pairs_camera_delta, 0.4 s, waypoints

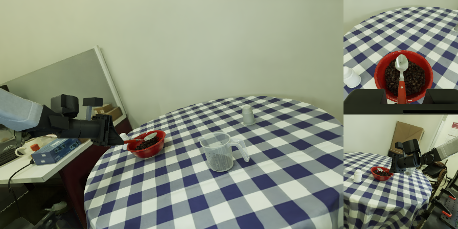R -186 100 636, 68 9 72, 73 3 -69, 15. Camera 334, -29 -91 -30

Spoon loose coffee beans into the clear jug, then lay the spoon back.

position x=+6 y=+27 z=+7 rotation rx=+0.1 ry=+1.8 rz=+1.0 grip=-15
